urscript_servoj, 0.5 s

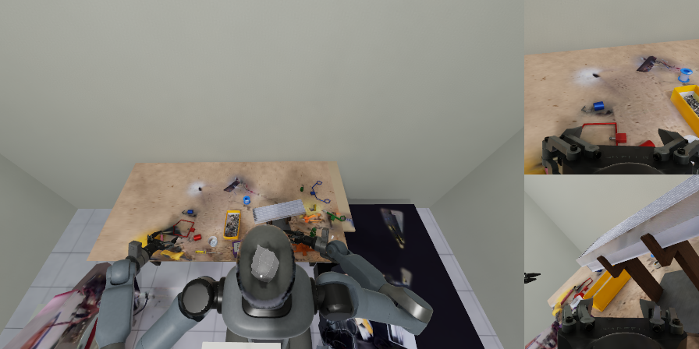R joints -70 29 2 108 75 -10 -33, 365 -83 119, 39 89 -21, 62 -43 -66, 65. L joints 131 -46 -95 -112 -53 22 38, 327 511 195, 79 -22 -58, -27 -96 0, 103. Camera -122 -9 1254, 62 3 -78, 1 -100 -3
servoj([-1.2139, 0.5036, 0.0374, 1.8865, 1.3174, -0.1690, -0.5686]) # right
rq_move(95) # right
servoj([2.2932, -0.7993, -1.6544, -1.9528, -0.9231, 0.3796, 0.6659]) # left
rq_move(0) # left

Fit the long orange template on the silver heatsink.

servoj([-0.9511, 0.4520, -0.0526, 1.8291, 0.8979, -0.2745, -0.8343]) # right
rq_move(172) # right
